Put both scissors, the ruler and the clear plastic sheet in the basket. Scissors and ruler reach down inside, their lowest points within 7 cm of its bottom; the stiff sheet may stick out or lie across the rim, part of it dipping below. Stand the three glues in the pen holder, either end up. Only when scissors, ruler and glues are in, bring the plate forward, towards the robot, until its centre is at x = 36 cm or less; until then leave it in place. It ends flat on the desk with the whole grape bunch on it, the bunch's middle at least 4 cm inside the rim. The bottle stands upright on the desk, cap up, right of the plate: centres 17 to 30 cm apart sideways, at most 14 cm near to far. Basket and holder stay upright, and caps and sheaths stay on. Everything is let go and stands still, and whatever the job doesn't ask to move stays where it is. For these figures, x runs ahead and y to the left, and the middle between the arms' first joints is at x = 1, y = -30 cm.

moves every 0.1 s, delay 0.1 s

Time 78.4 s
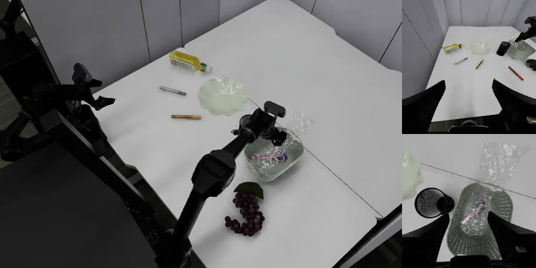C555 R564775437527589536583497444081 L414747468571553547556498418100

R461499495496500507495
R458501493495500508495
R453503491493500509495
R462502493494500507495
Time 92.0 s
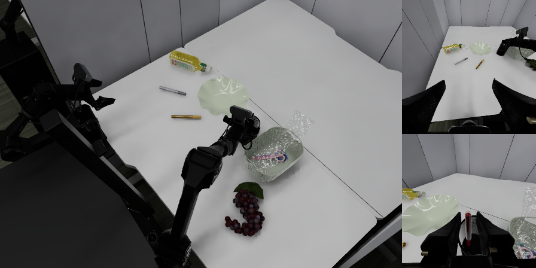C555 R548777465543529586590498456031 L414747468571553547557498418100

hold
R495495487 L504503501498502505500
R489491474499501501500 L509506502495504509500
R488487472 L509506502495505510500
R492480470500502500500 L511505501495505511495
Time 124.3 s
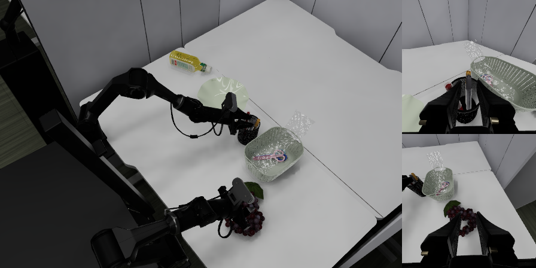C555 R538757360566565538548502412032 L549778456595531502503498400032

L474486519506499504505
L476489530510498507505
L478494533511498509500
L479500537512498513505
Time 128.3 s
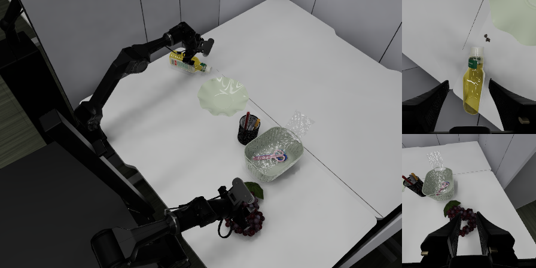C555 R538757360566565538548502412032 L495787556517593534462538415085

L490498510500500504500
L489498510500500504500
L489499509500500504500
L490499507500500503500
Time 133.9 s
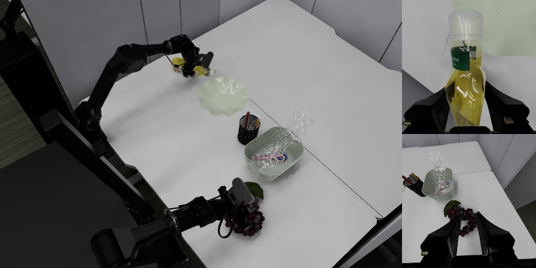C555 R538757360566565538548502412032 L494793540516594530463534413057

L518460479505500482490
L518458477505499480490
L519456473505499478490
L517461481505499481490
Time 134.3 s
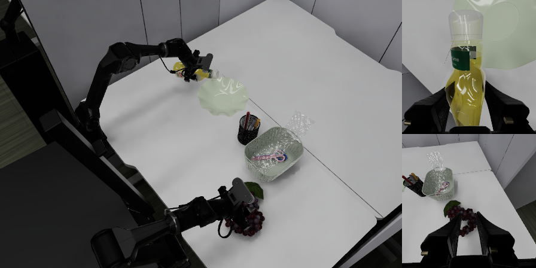C555 R538757360566565538548502412032 L498788530529591531469539413057

L519461480504499480490
L519460477503499479490
L520458473503500477490
L522457469502500475490
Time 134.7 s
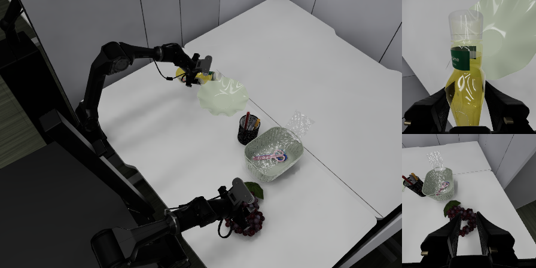C555 R538757360566565538548502412032 L501783520541586531476543413057

L523457468501500474490
L522458469501500475490
L522459468500500475490
L523459467499501474490
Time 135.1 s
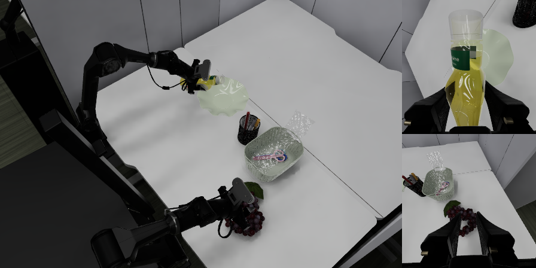C555 R538757360566565538548502412032 L506778507556578529484544412057

L522460468499501474490
L523461468498502475490
L523462466496501474490
L523462467496501475490
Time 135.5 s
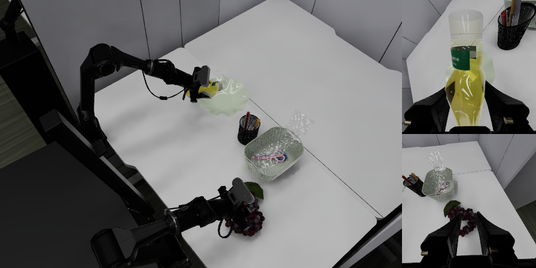C555 R538757360566565538548502412032 L510776494569569524490541409057

L522463466495501475490
L522463466494502475490
L522463465493502475490
L522465464492502475490
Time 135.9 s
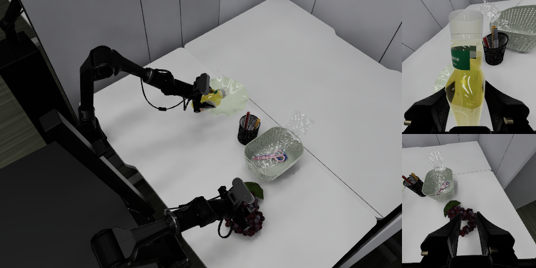C555 R538757360566565538548502412032 L514774482578560517494535407057

L523468463492503475490
L523471463492503476490
L522473463490503477490
L521472463489503477490
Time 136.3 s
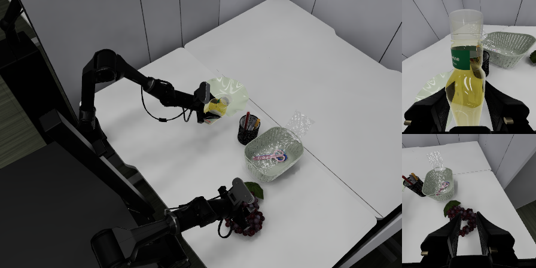C555 R538757360566565538548502412032 L520773466588547507495525403057

L520471465489502477490
L520471465489503477490
L520473465488503477490
L519473468488502478490
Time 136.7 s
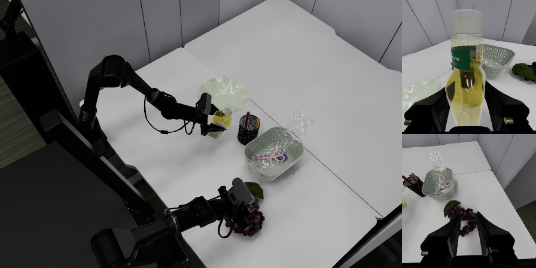C555 R538757360566565538548502412032 L524774453593537499493514401057

L518478474489502479490
L517480480491501479490
L515475491494499481490
L512476496496499483490
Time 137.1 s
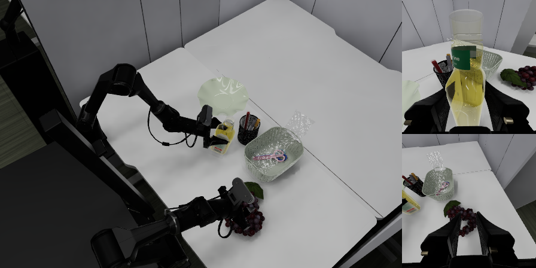C555 R538757360566565538548502412032 L527781441596528491490503401057

L511476500497498484490
L511476502497498485490
L509476503498498487490
L507479504498499489490
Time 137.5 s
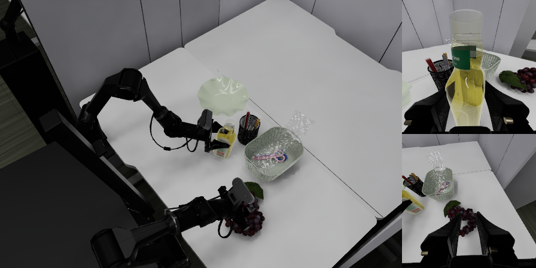C555 R538757360566565538548502412032 L529783439597522490490501401057

L506483504499499490490
L506485504499499491490
L506487505499498492490
L505490505499498493490
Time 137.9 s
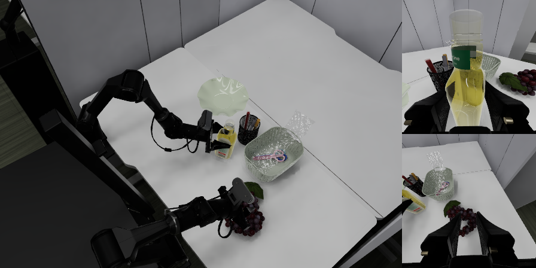C555 R538757360566565538548502412032 L529783439598518490490500400057

L504493505500499493490
L503494504500499494490
L503493504500499495490
L502493505500498496490
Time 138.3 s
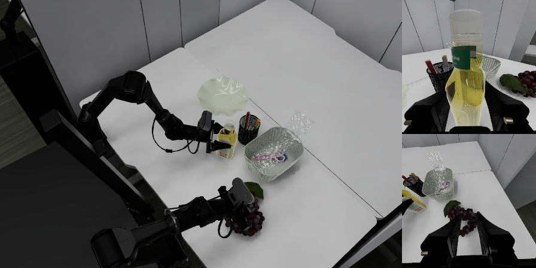C555 R538757360566565538548502412032 L530783439598515490490500400057

L502493505500499497490
L502493504500499497490
L502493504500499497490
L502493505500499497490
L502494504
L502494504
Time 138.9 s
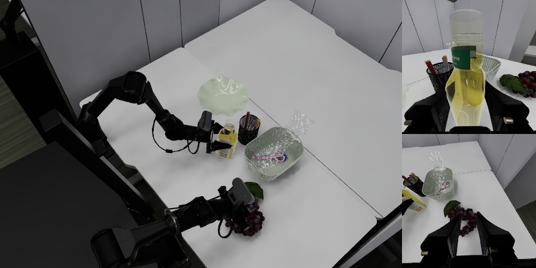C555 R538757360566565538548502412032 L530783439598514490490500400057

L501494504
L501494503
L501495502
L501495502
L501495501
L501495500
L501496500
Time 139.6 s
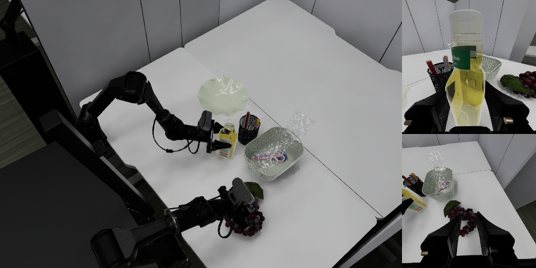C555 R538757360566565538548502412032 L530783439599514491491500400057

L501496499
L501499499
L501502500
hold
L500505499
L500508499
L500507499
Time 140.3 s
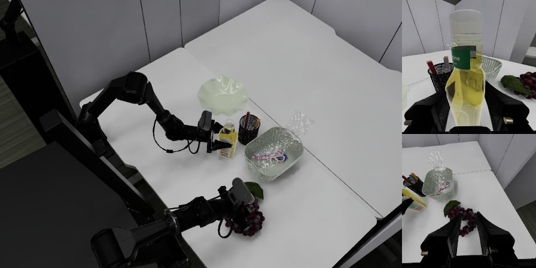C555 R538757360566565538548502412032 L531783440599512491491500400057

L499507500
L499507499
L499507499
L499507499
L499507500
L499507500
L500500500500500500490
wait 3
L500500501500500500536
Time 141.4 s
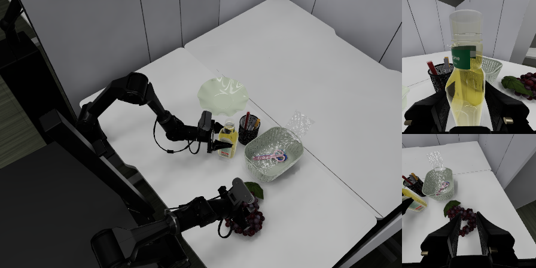C555 R538757360566565538548502412032 L531783440599511491491500400057

L500500500500500500536
L499501500500500501529
L498507500500500503509
L498508500500500503500
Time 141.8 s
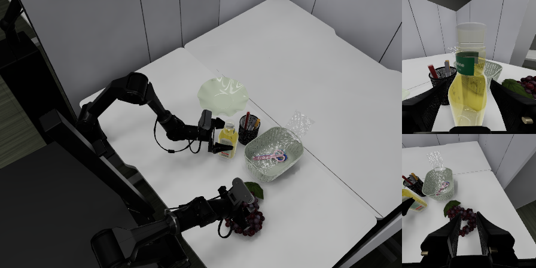C555 R538757360566565538548502412032 L532780440599507491491500400091

L498508500500500503500
L498508500500500503500
L484503501500500504500
L470497502501500504500
L465492502500500503500
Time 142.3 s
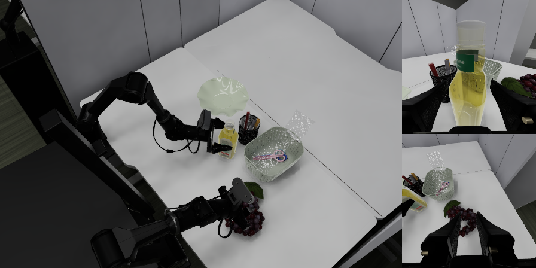C555 R538757360566565538548502412032 L529781440599510491491500400091

L463489507496499503500
L462488512492499504500
L468490512491498504500
L477496517486497505494
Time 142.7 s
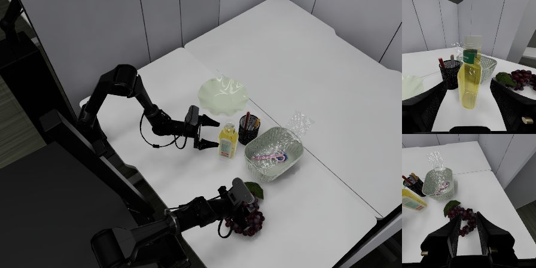C555 R538757360566565538548502412032 L517778443598516492493495400091

L484502521482496507494
L487507523478495509492
L488510525477494511494
L488511525477493511493
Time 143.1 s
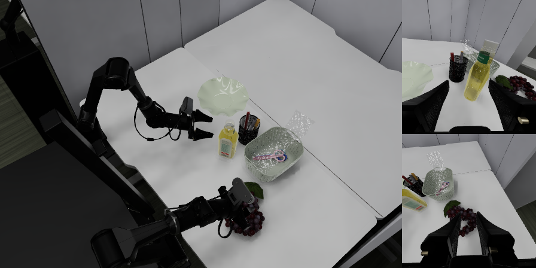C555 R538757360566565538548502412032 L512778451598522495500475403083

L488512524477492511495
L488512524477491510493
L489511524477491509495
L489511525477490509493
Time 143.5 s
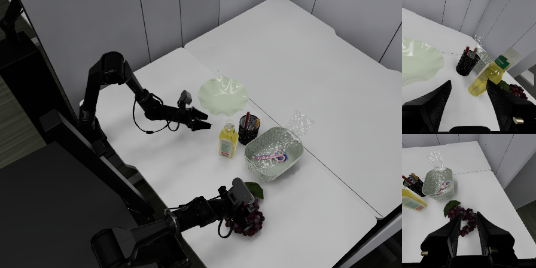C555 R538757360566565538548502412032 L508780460595531498514452413074

L489511525478490509495
L488511525478489509493
L489510525479488508495
L489510526479487508493
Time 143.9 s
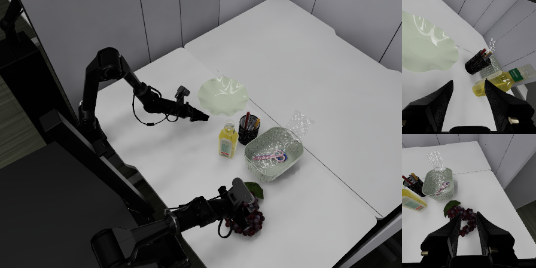C555 R538757360566565538548502412032 L505784469591541502530434431065

L490509526480487507495
L491508527480486507493
L492506527480486506494
L493506528481485506492
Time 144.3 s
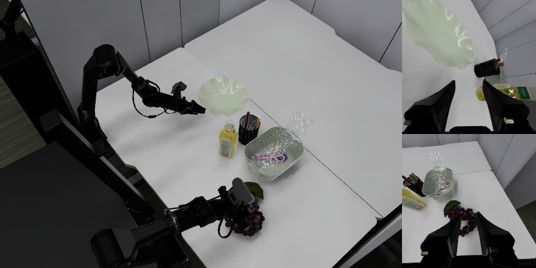C555 R538757360566565538548502412032 L501787477587549506545425451058

L492506528481484505495
L492507528482483505493
L492506528483483505495
L495504519489489503500
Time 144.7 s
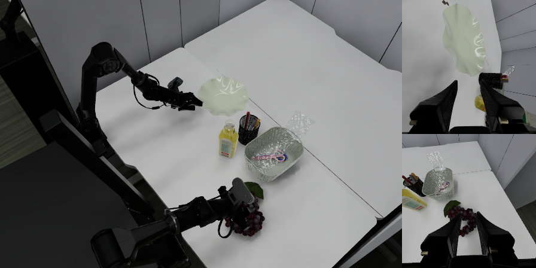C555 R538757360566565538548502412032 L498790486582556510557421478048

L496503517490490503495
L496503516491491502495
L497503516491490502500
L497503514494492502500
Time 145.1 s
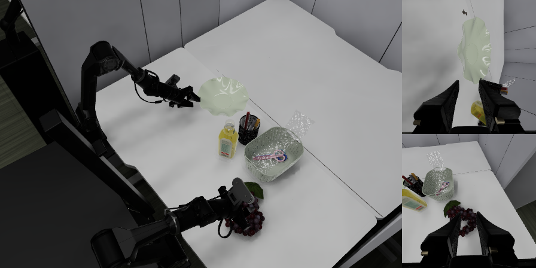C555 R538757360566565538548502412032 L496791493578562514562422499042

L498503511495494502495
L498503510496495502495
L498504509496495502500
L498504509496495502500
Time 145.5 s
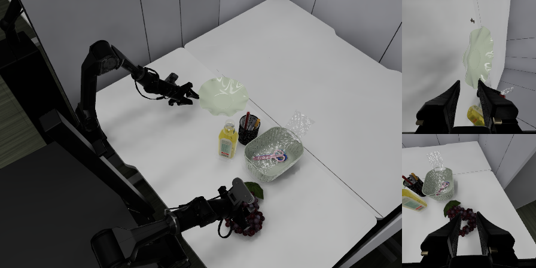C555 R538757360566565538548502412032 L494792497575564517563423509037

L498504509496494502500
L499505508496495502500
L499504506497497502500
L500504503
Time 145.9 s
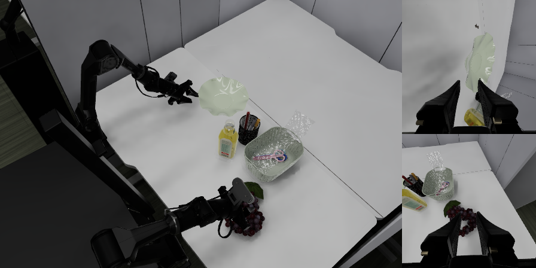C555 R538757360566565538548502412032 L494792500573565518563424517037

L500504501
L501503501
L501503501
L501503501
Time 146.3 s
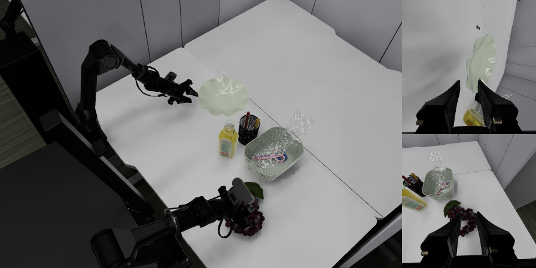C555 R538757360566565538548502412032 L494792500573566518564425518037

L501503501
L500502500
hold
hold
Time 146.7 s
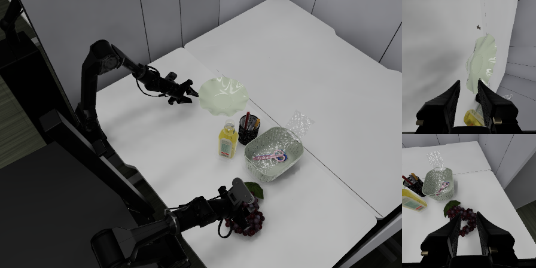C555 R538757360566565538548502412032 L494793500572567518564425518037

hold
L507506502
L513511503
L511509503
L512508502
L513508501
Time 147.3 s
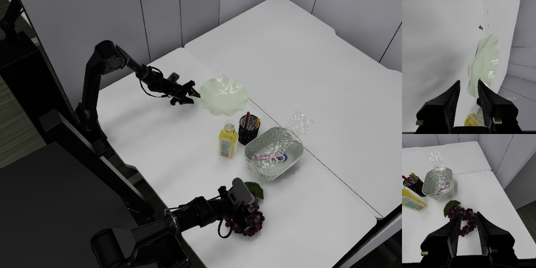C555 R538757360566565538548502412032 L496796502572567518565426518037

L514508500
L510504499
L510502498
L510502498
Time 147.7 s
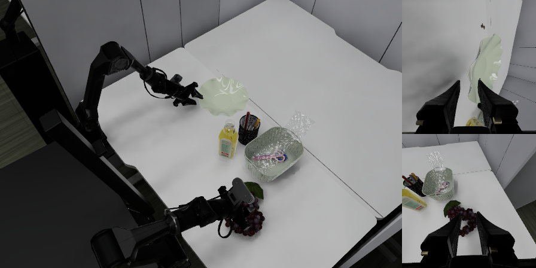C555 R538757360566565538548502412032 L499800503571568518565427518037

L510503498
L510503499
L511502499
L510501498
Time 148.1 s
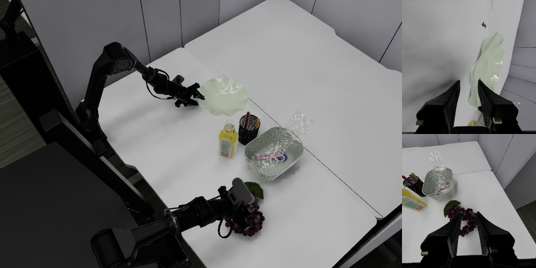C555 R538757360566565538548502412032 L501802503571568518566427518037

L508499497
L505498497
L504497497
L504497497
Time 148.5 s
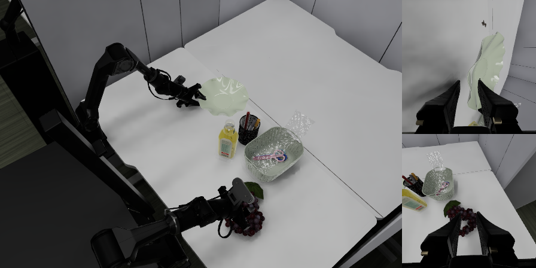C555 R538757360566565538548502412032 L502802503571568518566427518037

L504497497501501498464
L504498498501501498464
L503498498500501498479
L500500498500501500495
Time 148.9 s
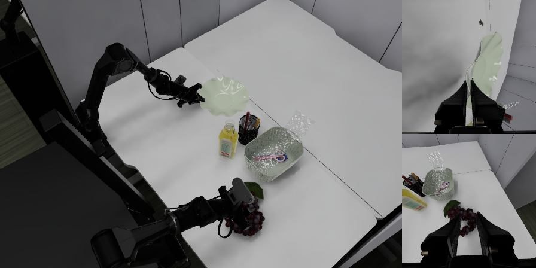C555 R538757360566565538548502412032 L503801503572566519564425517006

L497504498
L497504499
L498503499
L498503499
L498503499
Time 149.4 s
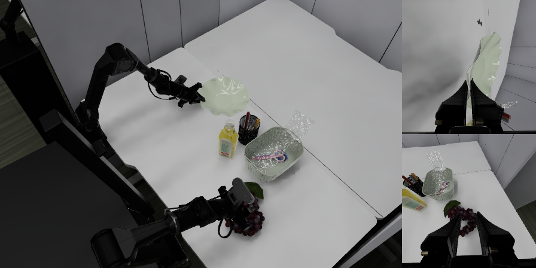C555 R538757360566565538548502412032 L504801503573566519563424518006

L498503499
L498503499
L498503499
L498502499
L498502499
L488491493500502501496
L478479486500504500496
L468481481500506500496
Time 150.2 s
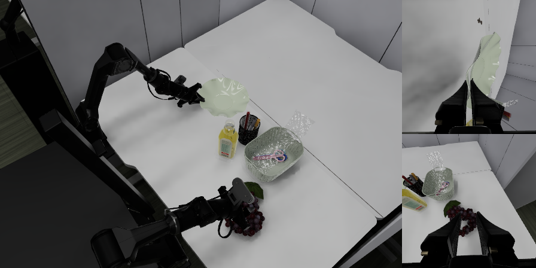C555 R538757360566565538548502412032 L502800501573567517565425516006

L465485481499506499496
L466487481499505497496
L467489480499505495496
L467489480500506495496
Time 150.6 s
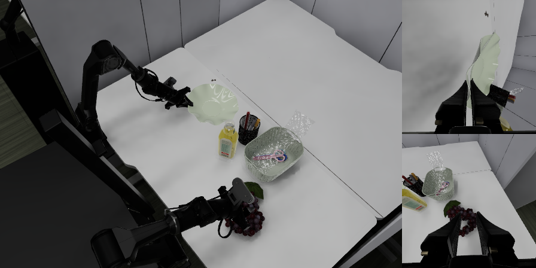C555 R538757360566565538548502412032 L489798493571570510569428511006

L468490480500507495496
L481489488500504495496
L481489488500504494496
L477489485500505494496
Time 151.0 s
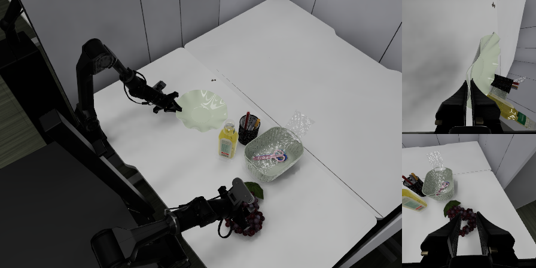C555 R538757360566565538548502412032 L478798487572570504569428506006

L470490481500506495496
L482489487500504495496
L482490487501504494496
L479491487501505494496
